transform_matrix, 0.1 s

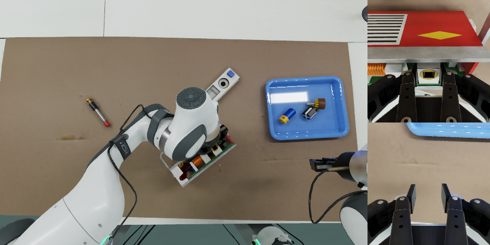R 388 -440 221, 0 0 -100, 10 -100 0, 38. L 431 -120 117, -34 -29 -89, 62 -79 1, 33. Camera 440 -9 867, 11 1 -99, 1 -100 0
right matrix: 0.995 0.099 0.001 0.388 0.099 -0.995 0.003 -0.440 0.001 -0.002 -1.000 0.221; gripper: 0.038
left matrix: 0.707 0.618 -0.343 0.431 0.549 -0.786 -0.285 -0.120 -0.446 0.013 -0.895 0.117; gripper: 0.033

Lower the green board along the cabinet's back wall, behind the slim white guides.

right matrix: 0.995 0.099 0.000 0.388 0.099 -0.995 0.003 -0.440 0.001 -0.003 -1.000 0.221; gripper: 0.039
left matrix: 0.705 0.618 -0.349 0.430 0.546 -0.786 -0.289 -0.120 -0.453 0.013 -0.892 0.104; gripper: 0.000
